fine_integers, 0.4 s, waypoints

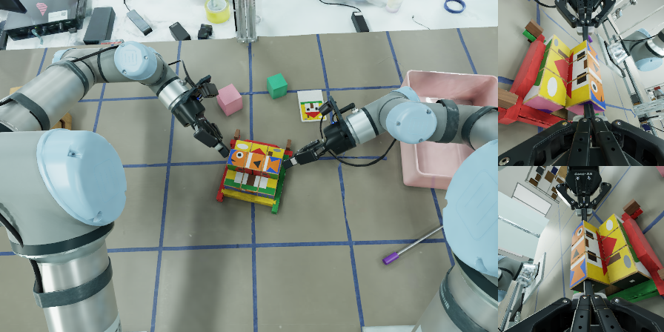R 500 -95 89, -27 88 -39, 60 -17 -78, 0. L 541 64 87, -68 -63 -39, -60 16 78, 1. Camera 177 -20 801, 41 3 -91, -2 -100 -4
50017,-9461,8897,-18046,-8151,-1606,0,54122,6406,8660,15223,-12564,-1758,52

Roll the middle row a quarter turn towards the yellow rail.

49982,-9271,9840,-18033,-8232,-1649,0,53985,6214,9525,15214,-12600,-1724,44
